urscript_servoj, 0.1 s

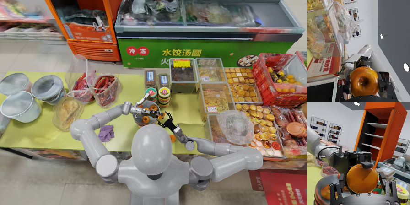R joints 64 67 -112 -127 25 -31 -41, 370 -40 298, 66 71 25, 64 -70 30, 70. L joints -84 40 110 -82 -136 48 -52, 380 -31 297, -23 -97 7, -9 10 99, 52. Camera -121 -10 1284, 52 3 -85, 4 -100 -1
servoj([1.1238, 1.1706, -1.9567, -2.2082, 0.4323, -0.5402, -0.7086]) # right
rq_move(3) # right
servoj([-1.4638, 0.6903, 1.9193, -1.4291, -2.3666, 0.8293, -0.9122]) # left
rq_move(65) # left

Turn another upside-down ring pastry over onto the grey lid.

servoj([1.1258, 1.1738, -1.9571, -2.2116, 0.4336, -0.5386, -0.7071]) # right
rq_move(0) # right
servoj([-1.4638, 0.6903, 1.9179, -1.4291, -2.3668, 0.8293, -0.9113]) # left
rq_move(212) # left
